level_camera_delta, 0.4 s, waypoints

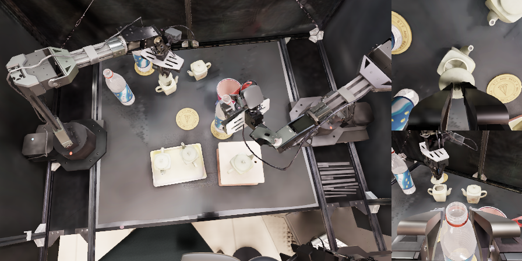R 84 671 311, -52 40 75, 83 4 56, 33. L -130 800 481, -1 100 0, 91 1 -42, 8. Camera 933, -1 95 30, 100 1 0

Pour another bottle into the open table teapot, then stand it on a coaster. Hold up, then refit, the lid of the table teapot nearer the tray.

R506535496507498498467 L500507503501500499492
